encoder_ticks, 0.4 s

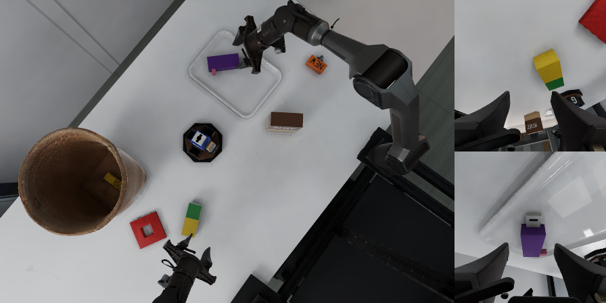R joints -2 132 -102 35 49 108, 536 -260 59, 35 36 -86, -72 69 -1, 70. L joints 15 94 -44 -43 54 -44, 272 255 82, 13 -50 -86, 99 -2 16, 63. Camera 335 44 938, 5 -6 -100, -77 -64 0
2025,3550,890,2445,2606,3277,70,2215,3120,1550,1560,2662,1544,63

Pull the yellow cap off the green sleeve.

2025,3549,890,2445,2607,3277,70,2248,3163,1533,1509,2624,1388,63
